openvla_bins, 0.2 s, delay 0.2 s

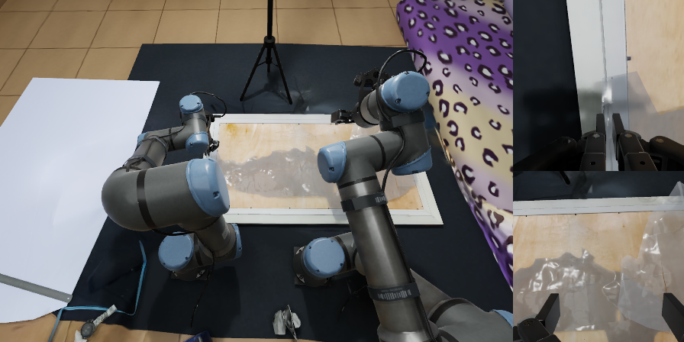R 293 -151 781, 3 -1 100, 100 3 -3, 88. L -219 -81 1127, 1 46 89, 100 6 -5, 8. Camera 1051, -1 -46 -89

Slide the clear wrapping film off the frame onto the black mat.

128 128 128 128 128 128 255 121 129 128 128 128 128 0
